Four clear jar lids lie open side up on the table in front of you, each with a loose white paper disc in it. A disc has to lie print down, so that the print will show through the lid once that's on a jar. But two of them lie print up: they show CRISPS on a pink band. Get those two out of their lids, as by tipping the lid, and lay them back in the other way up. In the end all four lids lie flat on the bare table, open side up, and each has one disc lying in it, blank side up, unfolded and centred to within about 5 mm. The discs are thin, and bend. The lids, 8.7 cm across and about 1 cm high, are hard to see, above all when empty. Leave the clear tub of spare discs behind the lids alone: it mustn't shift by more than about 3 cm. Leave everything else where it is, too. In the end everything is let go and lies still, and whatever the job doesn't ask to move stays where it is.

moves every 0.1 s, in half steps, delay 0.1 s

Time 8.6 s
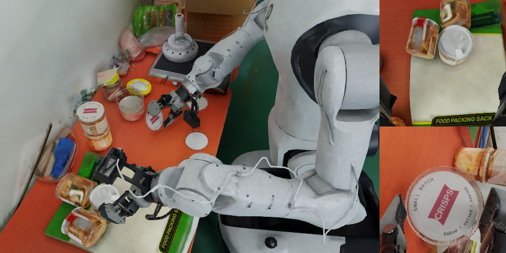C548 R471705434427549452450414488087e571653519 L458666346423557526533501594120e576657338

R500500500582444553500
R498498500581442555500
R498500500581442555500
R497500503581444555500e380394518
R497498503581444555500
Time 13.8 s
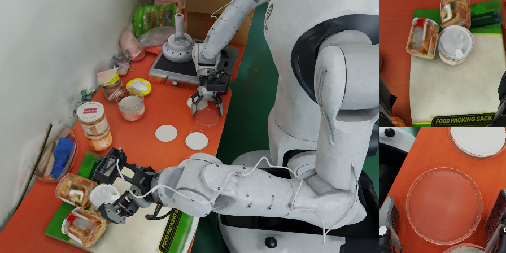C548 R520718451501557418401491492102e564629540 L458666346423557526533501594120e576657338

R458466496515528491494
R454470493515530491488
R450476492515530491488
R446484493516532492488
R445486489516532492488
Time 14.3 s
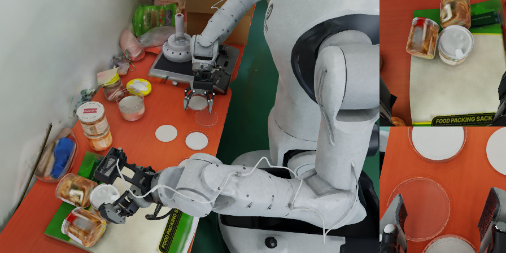C548 R508710449487567427401499517084e564627541 L458666346423557526533501594120e576657338

R448490487515530489488
R448492487513530489488
R445496489515530491488
R446498487515530491488
R446502487515530491488
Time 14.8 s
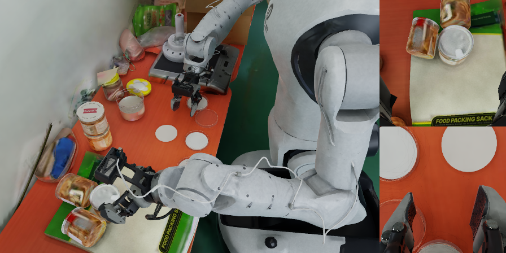C548 R494709446475579444411504545063e558630537 L458666346423557526533501594120e576657338

R445504489515532489488e467530459
R445508489515532489488e466532453
R451510488513528491488
R469508490508518494488
R475506494507516496488
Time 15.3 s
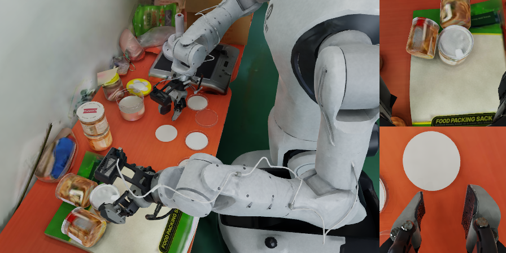C548 R482712444470587461425504566044e550636528 L458666346423557526533501594120e576657338

R476510498508516494491
R476508496507514496495
R478508499507512498500
R484506498505510497500
R488508499505512495500
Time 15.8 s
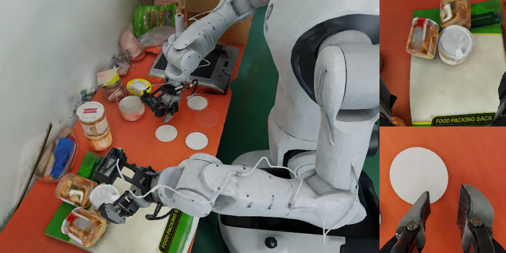C548 R476714443469590470434502575031e545638521 L458666346423557526533501594120e576657338

R488508499508516494500
R488508499508518494500
R488508497507516496500
R494504501505508497500
hold
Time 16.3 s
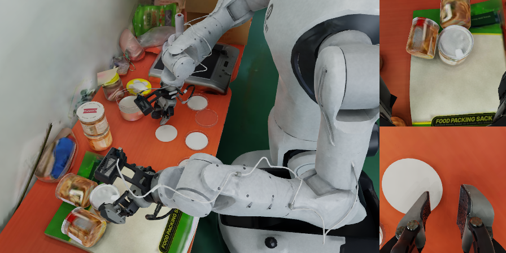C548 R472716442470593480445500584031e541639515 L458666346423557526533501594120e576657338

hold
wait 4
R502506492
R504510484
R504512483
R505508489
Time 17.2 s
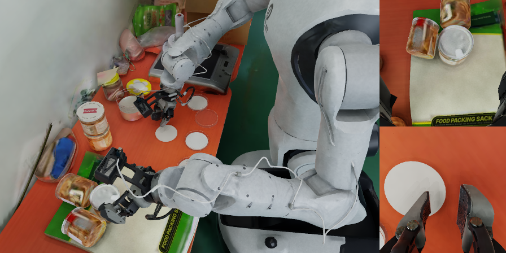C548 R473717441471594481445500584031e541639514 L458666346423557526533501594120e576657338

R501510496
R500512498
R500516498
R502516499
R500510500
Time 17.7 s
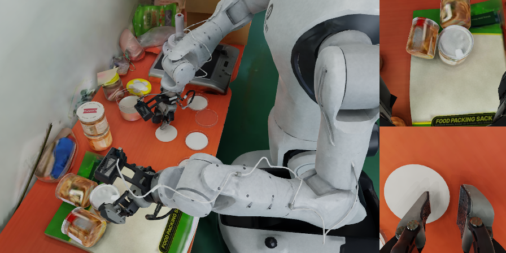C548 R473720440471594481446500584031e541640512 L458666346423557526533501594120e576657338

R500504500500500500470
R500500498500500502470
R500500498500500502482
R500502498500500500492
R502502500500500500492
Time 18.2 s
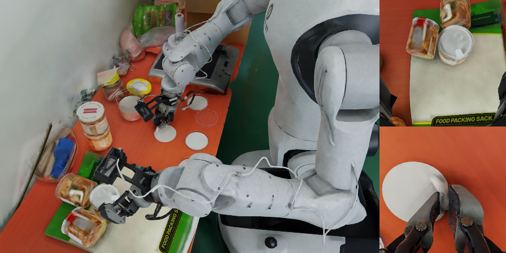C548 R473720440470593481445500584009e541641512 L458666346423557526533501594120e576657338

R502502500500500500492
hold
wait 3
R506474501
R510446500
R532418504
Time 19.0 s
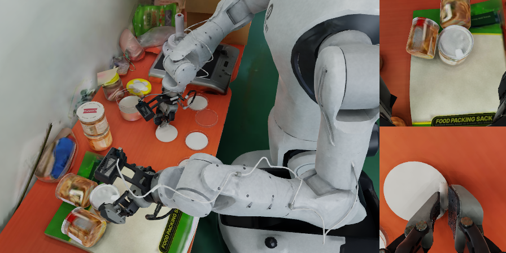C548 R475718440471594481445500584009e542640514 L458666346423557526533501594120e576657338

R550404506
R562426507
R560450507
R562464509
R540478506
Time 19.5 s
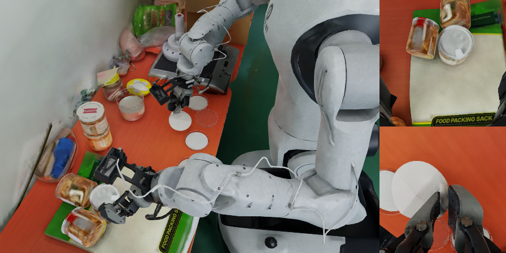C548 R489702442470594481446500584009e546636524 L458666346423557526533501594120e576657338

R542486506
R557486512
R573486512
R546490507
R543498509
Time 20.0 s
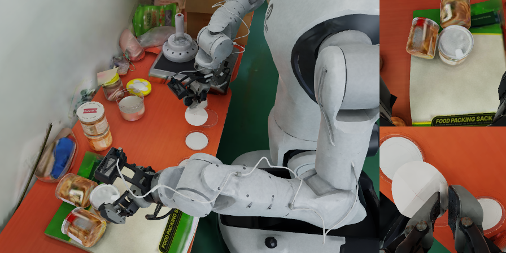C548 R502699444470594481446500584009e553634531 L458666346423557526533501594120e576657338

R545502511
R549504510
R539500508
R531500508
R517498504
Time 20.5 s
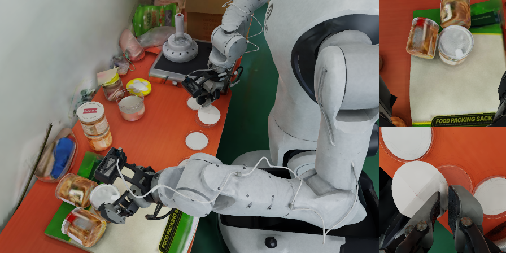C548 R513699447471594481446500584009e558633535 L458666346423557526533501594120e576657338

R509502506
R506506508
R508508508
R507506506
R505506505
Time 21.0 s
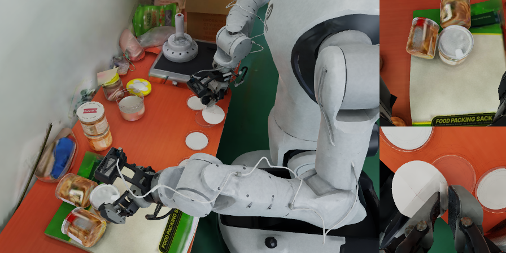C548 R517701448471594481446500584008e561632537 L458666346423557526533501594120e576657338

R507506506
R505504505
Re512506501
R496498501e511508498
R496496499
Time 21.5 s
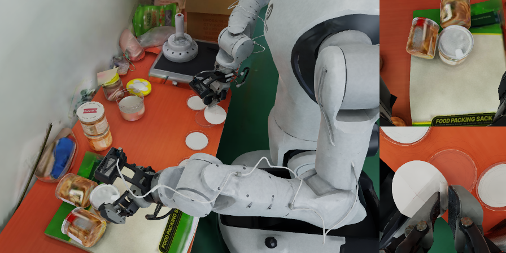C548 R519703450471594481445500584008e564632538 L458666346423557526533501594120e576657338

R496496499
R496496499
R494496499
R496496499
hold
hold
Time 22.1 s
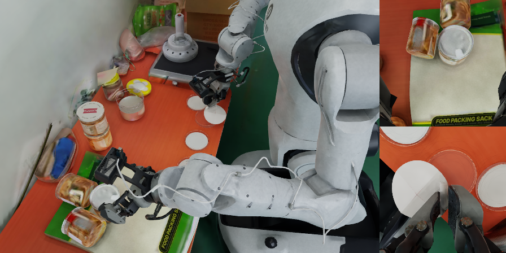C548 R518703450470594481446500584008e564633538 L458666346423557526533501594120e576657338

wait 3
R484520517
R470536530
R478532532
R486528525
R487532521
R488534526
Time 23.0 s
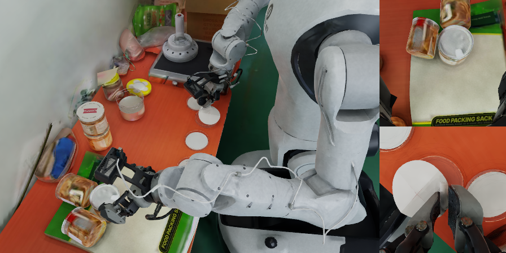C548 R514708454470593480445500583008e566632539 L458666346423557526533501594120e576657338

R494522517
R497518514
R496518509
R498516510
R502512500
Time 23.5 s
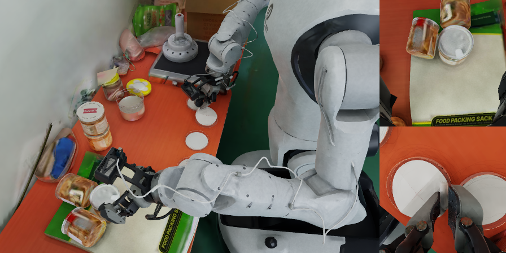C548 R511714458470593481445500584008e567633539 L458666346423557526533501594120e576657338

R506512493
R508510494
R507510496
R505512495
R505512495
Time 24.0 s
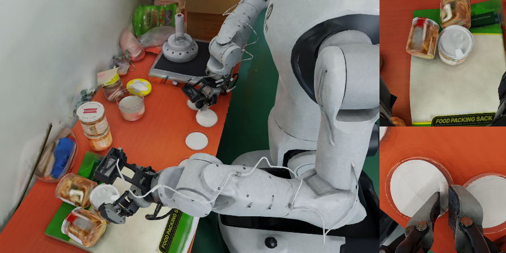C548 R512716457470593481445500584008e567633538 L458666346423557526533501594120e576657338

R505510497
R502506499
R502504500
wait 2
R502502500500500500514
R500502498500500500506
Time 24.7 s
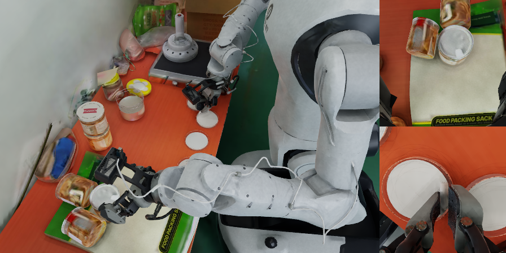C548 R512717457470593481445500584009e567634538 L458666346423557526533501594120e576657338

hold
R502500499
R505496495500500500504
R506494491500500500505
R511472490500500500535
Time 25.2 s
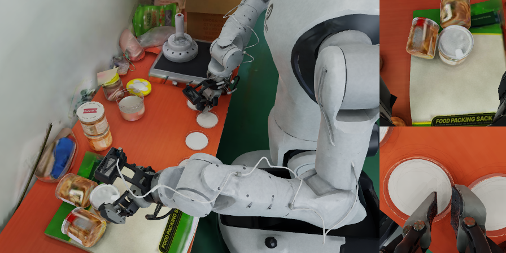C548 R513717456470593481446500584016e567634538 L458666346423557526533501594120e576657338

R515448491500500500533
R517418498500498500540
R519400505500498500538
R510434502500500502527
R500476500499500504512
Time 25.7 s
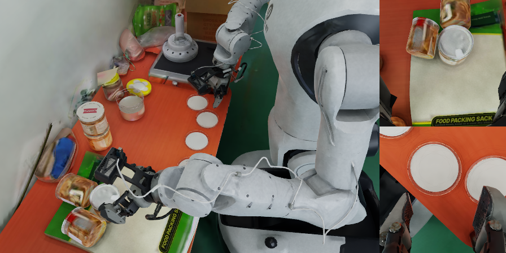C548 R518701455471594481445500584078e567630541 L458666346423557526533501594120e576657338

hold
hold
hold
hold
R492500475494494507522
R484500449488488516522
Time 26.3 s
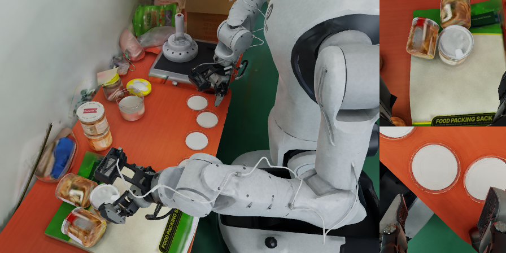C548 R517700455469593480445500583088e567629541 L458666346423557526533501594120e576657338

R484502432488486516514
R487504429491488512500
R483502426491490512500
R483504426489490512500
R481506427489490512500
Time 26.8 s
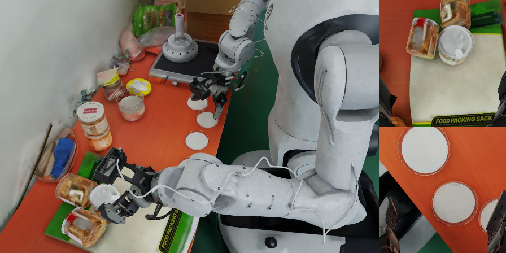C548 R512699438460586468437499577106e563636535 L458666346423557526533501594120e576657338

R482508430491490512500
R483510428491488512500e490540456
R483512426491488512500e493540455
R482512430491492512500
R482514430491490512500
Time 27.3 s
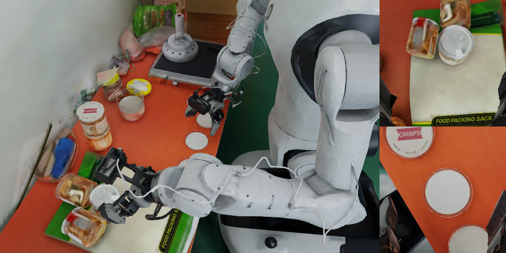C548 R507701421453577457430497571106e560644525 L458666346423557526533501594120e576657338

R484518430491488512500
R484520432491490510500
R485524437491492510500
R487526445493492511500
R490526456496492507500
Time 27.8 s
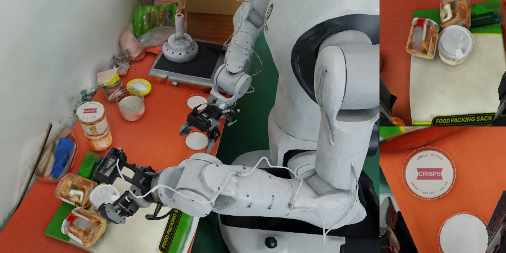C548 R503705404450568447424495565106e557650515 L458666346423557526533501594120e576657338

R493520463497494505500
R493514471497496505500e506514477
R495514478494494507500e510512484
R496514484494496507500
R497514489497496505500
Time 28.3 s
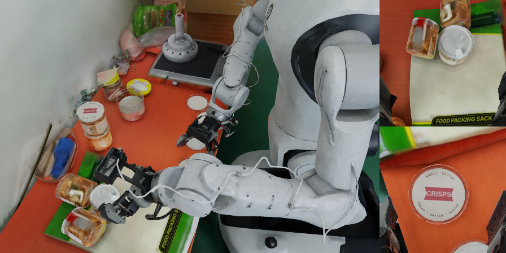C548 R501710396448562441421492561106e557653509 L458666346423557526533501594120e576657338

R499512487497496503500
R497510489497496505500
R497510487497496505500
R498512489497496503500
R499506494
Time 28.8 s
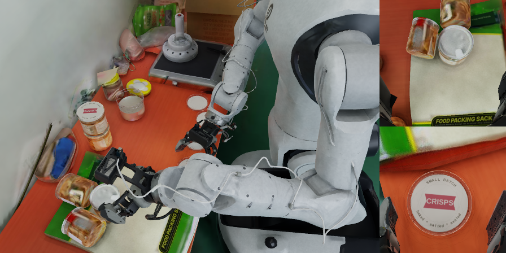C548 R501712394448558438420491559106e558654508 L458666346423557526533501594120e576657338

hold
hold
hold
R499518494
R498538491
R501536496
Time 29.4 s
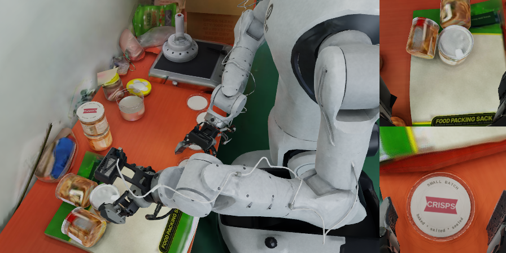C548 R500715393448557437419490558106e558655506 L458666346423557526533501594120e576657338

R502524500
R500508500500500500494
R500504500500500500494
R500500498500500500488
R500500500500500500488
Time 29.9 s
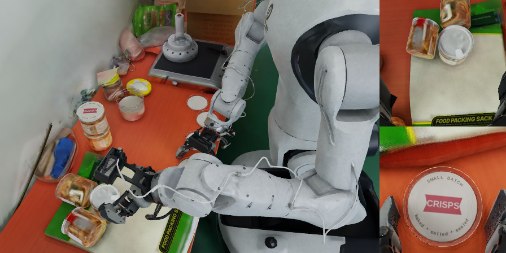C548 R500719393448558437419490558101e558656505 L458666346423557526533501594120e576657338

R500500500500500500488
R500500500500500500488
R500500500500500500488
R500500500500500500488
R500500500500500500494
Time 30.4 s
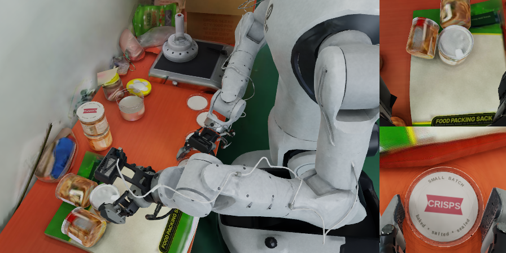C548 R500719392448557437419490558089e558656505 L458666346423557526533501594120e576657338

R500500500500500500494
R500480500505498505494
R498460501510496511504
R477436509514494518500
R458424519519492523500
